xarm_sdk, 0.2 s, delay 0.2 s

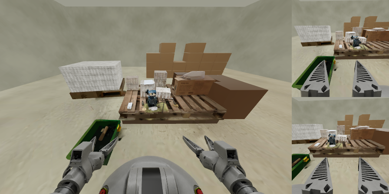R 332 -262 257, 93 0 -37, 0 -100 1, 119. L 330 261 251, 92 0 -39, 0 -100 -2, 119. Base. Camera 36 26 707, 87 0 -50, 0 -100 0
right.set_servo_cartesian([332.4, -262.4, 257.1, 179.2, -68.3, 0.8])
right.set_gripper_position(841)
left.set_servo_cartesian([330.5, 261.4, 250.6, -177.4, -67.3, -2.7])
left.set_gripper_position(843)
base.move(0.0, 0.0, 0.0)

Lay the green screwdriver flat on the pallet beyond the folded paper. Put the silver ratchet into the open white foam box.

base.move(12.9, 0.0, 0.0)
